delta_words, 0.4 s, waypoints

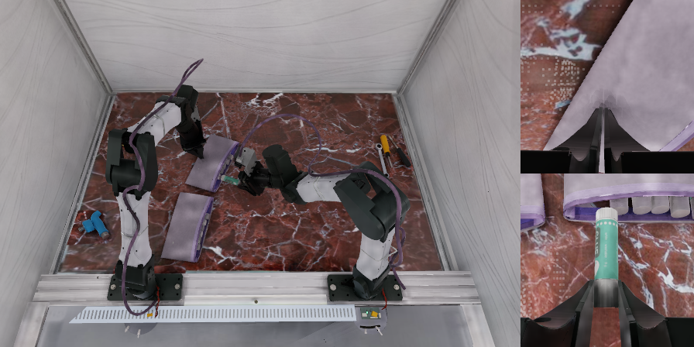R -50 887 484, -81 48 33, 36 -3 93, 18. L -193 906 606, 15 97 18, 97 -18 18, 0. Camera 941, 1 86 50, 100 -1 0

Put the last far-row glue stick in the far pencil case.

R down 10 near 7 tipnear 1 ccw 1 close 15 L left 1 down 5 near 1 tipnear 1
